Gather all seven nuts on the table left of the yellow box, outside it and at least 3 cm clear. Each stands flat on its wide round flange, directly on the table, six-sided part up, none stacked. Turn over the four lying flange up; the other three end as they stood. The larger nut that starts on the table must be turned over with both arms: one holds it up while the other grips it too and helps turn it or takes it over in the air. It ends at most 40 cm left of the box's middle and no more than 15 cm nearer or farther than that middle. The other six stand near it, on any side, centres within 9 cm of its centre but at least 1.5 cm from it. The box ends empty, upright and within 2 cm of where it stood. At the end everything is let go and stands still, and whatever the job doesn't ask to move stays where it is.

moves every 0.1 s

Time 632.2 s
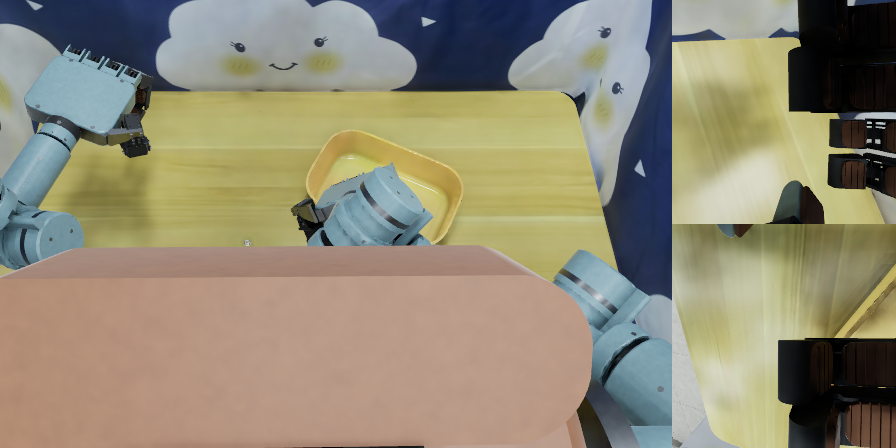C564 R510692334528573438450456426143e555648286 L425669372485599502490496599021e406577315

R498500499500501499500
R498500499
R498501499
R499502498
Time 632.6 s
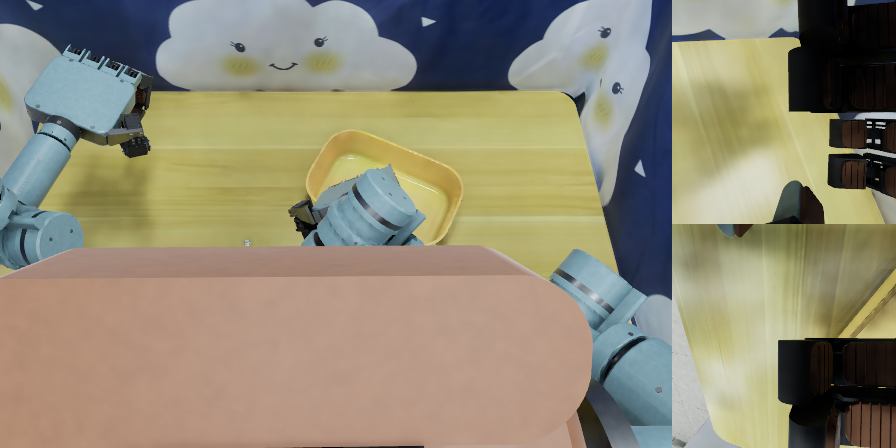C564 R509692333528573438449456426143e554648286 L425669372485599502490496599021e406577315

R500501498
R500501499
R500501499
R501501499
R501502500
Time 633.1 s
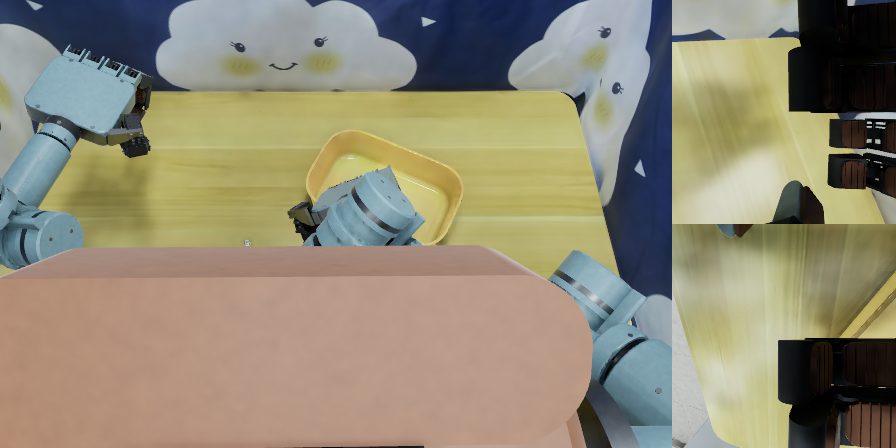C564 R509692333528573438449457426143e554648285 L425669372485599502490496599021e406577315

hold
hold
R500501500
hold
R500502500
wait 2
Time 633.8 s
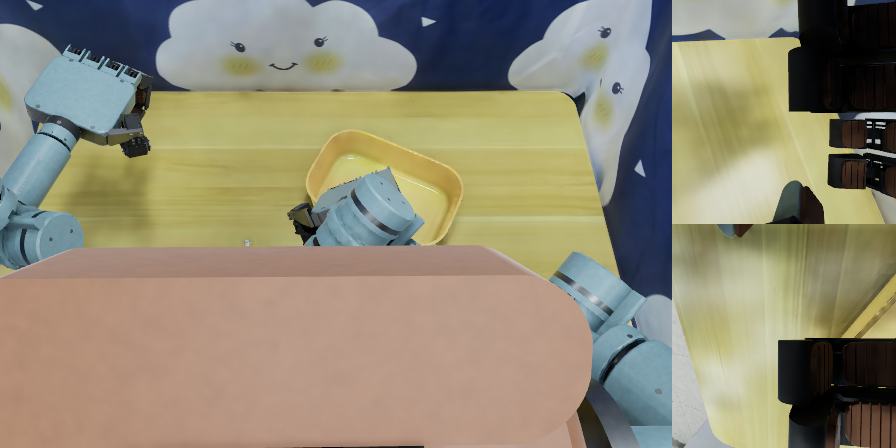C564 R509693333528573438449457426143e554648285 L425669372485599502490496599021e406577315

R500501500
R500502500
hold
R500501500
R500502500
R500500500
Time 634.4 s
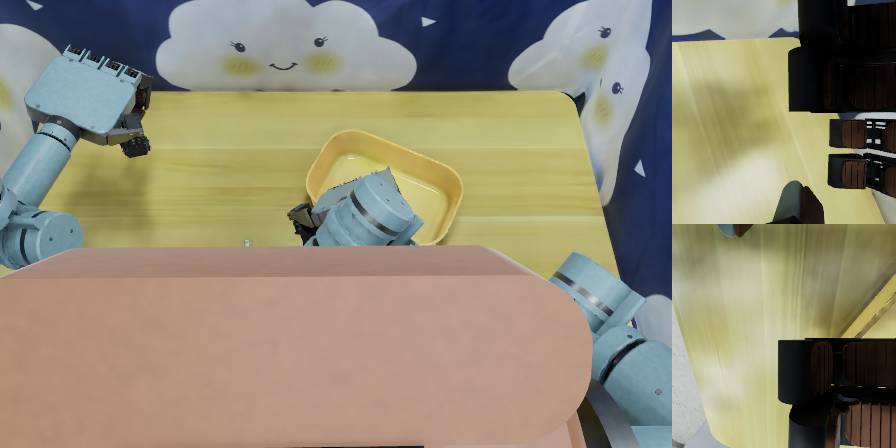C564 R509693333528574438449457426143e554648285 L425669372485599502490496599021e406577315

R500500500
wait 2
R501501500
R502501501
R503501501
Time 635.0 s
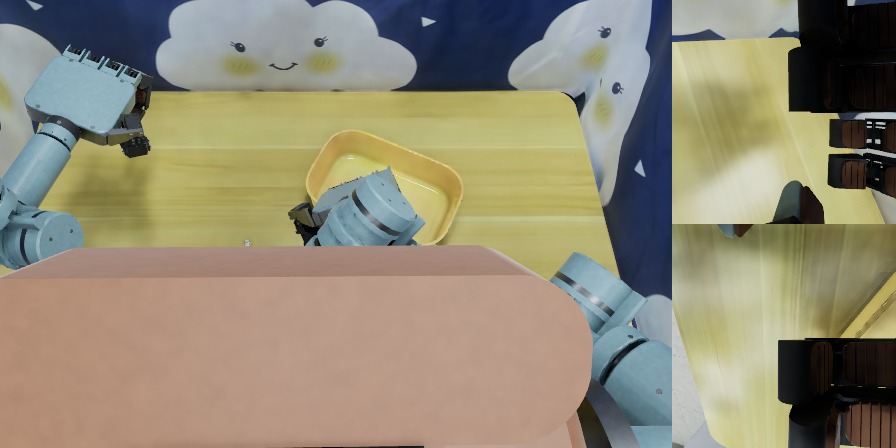C564 R509693333527574438449457426142e554648285 L425669372485599502490496599021e406577315

R503501500
R502501500
R502501501
R502500501
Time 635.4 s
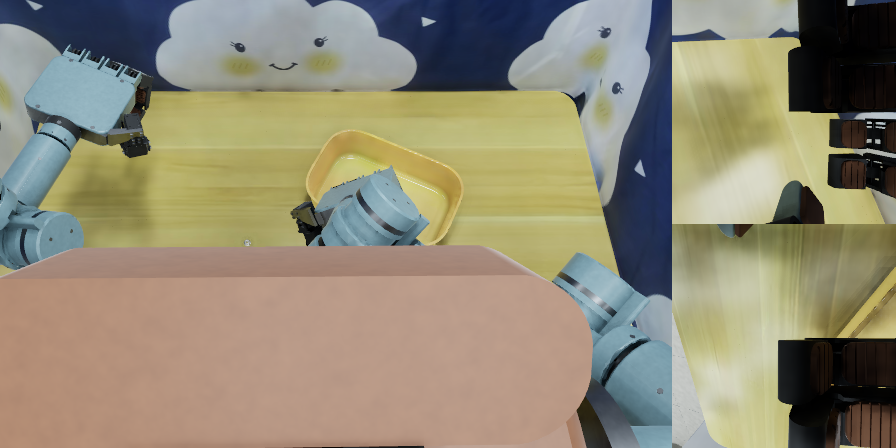C564 R510694333527574439449457425142e555649285 L425669372485599502490496599021e406577315

R503500500
R503501500
R502501501
R502501501
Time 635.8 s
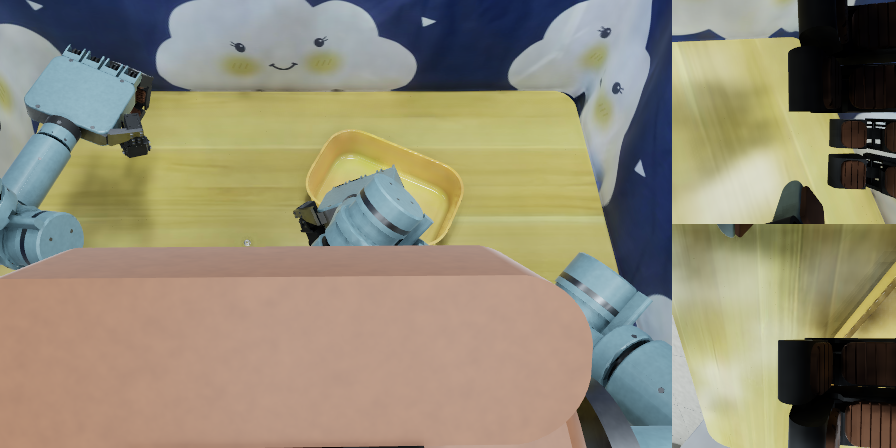C564 R511694334527574439449457425142e556649285 L425669372485599502490496599021e406577315

R503501500
R503501500
hold
hold
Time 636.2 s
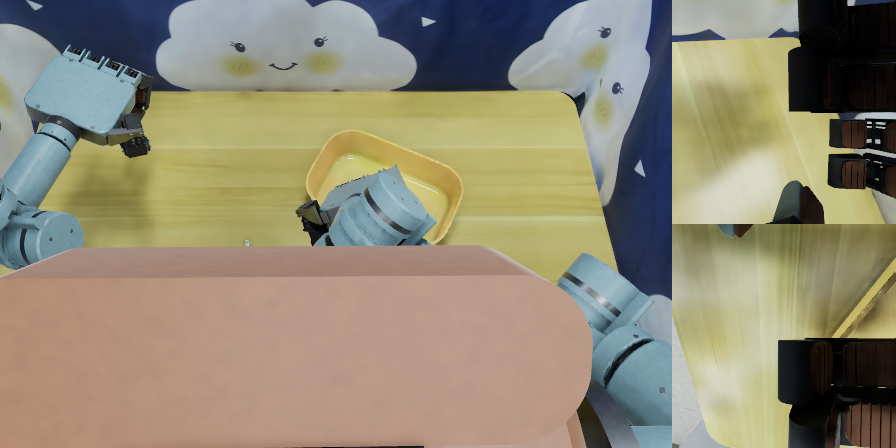C564 R512694334527574439449457425142e557650286 L425669372485599502490496599021e406577315

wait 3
R503500501
R506499502500499500500
R510499503500498500500
R513500504500498500500
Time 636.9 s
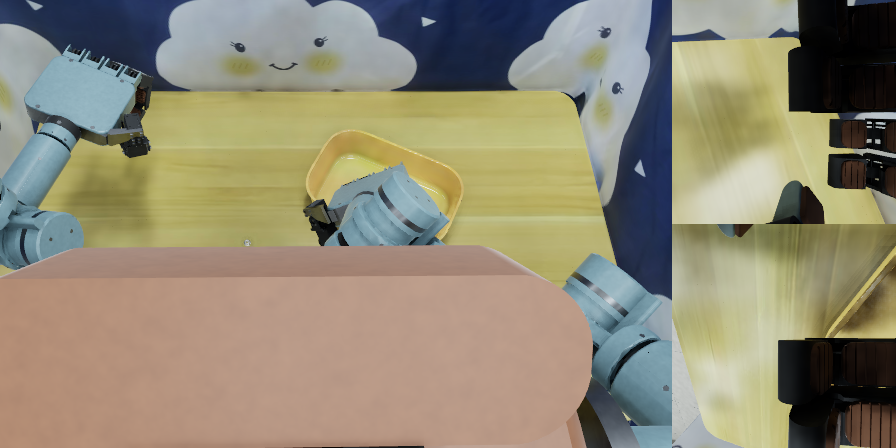C564 R515693335529574439451457424142e560651286 L425669372485599502490496599021e406577315

R511500503
R511501503500498500500
R511501504
R511500504500498500500
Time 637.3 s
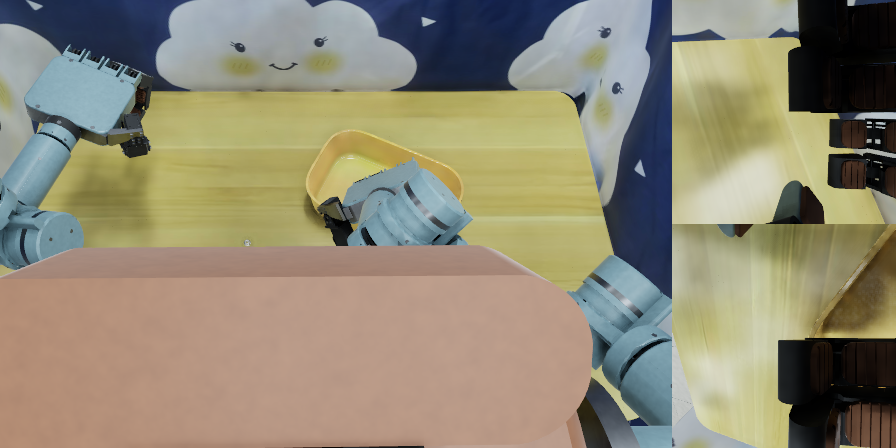C564 R520693337531574440453457423143e564653287 L425669372485599502490496599021e406577315

R510500503
R508500503
R508500503500499500500
R507501502
